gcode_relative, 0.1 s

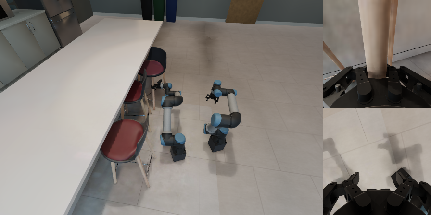R 332 -245 468, 0 2 -100, -67 -74 -2, 85. L 900 365 399, 55 79 -28, 78 -60 -16, 15. Camera -834 661 1746, 68 -17 -71, -25 -97 0

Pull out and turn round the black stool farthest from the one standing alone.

T2 G91 G1 X0.3 Y-1.2 Z-0.3 A0.0 B0.0 C0.0 S15.0
